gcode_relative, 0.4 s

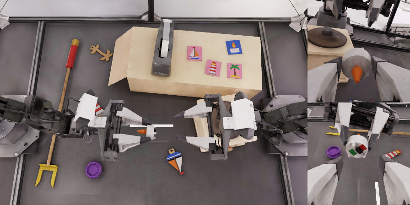R -47 -74 235, -1 98 -20, 100 1 2, 43. L -52 15 209, -6 -100 -4, -97 5 24, 35. Camera -161 4 795, 30 -1 -95, 0 -100 1

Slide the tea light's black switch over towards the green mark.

T1 G91 G1 X-0.1 Y-0.3 Z-1.0 A0.0 B0.0 C0.0 S41.6
T2 G91 G1 X5.2 Y0.9 Z15.1 A-9.0 B-9.8 C4.2 S20.1
